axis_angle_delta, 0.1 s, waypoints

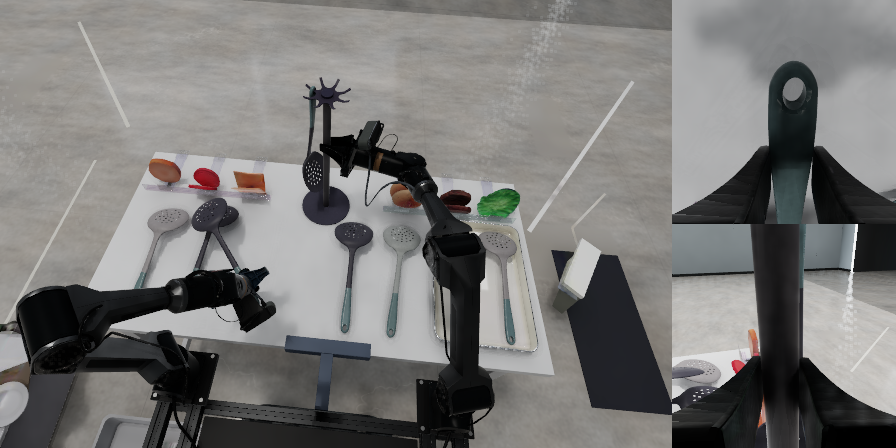R 512 35 265, 25 97 -1, 97 -25 2, 19. L 192 193 81, 40 5 -92, -59 78 -21, 22. Camera -133 -40 913, 54 4 -84, 11 -99 3

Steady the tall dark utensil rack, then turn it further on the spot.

right position: 0.2 0.0 -0.2; rotation: -0.24 0.17 -0.95 0.7; gripper: 0.0
left position: 5.4 -5.6 7.6; rotation: -0.75 -0.36 0.56 31.2; gripper: 0.0
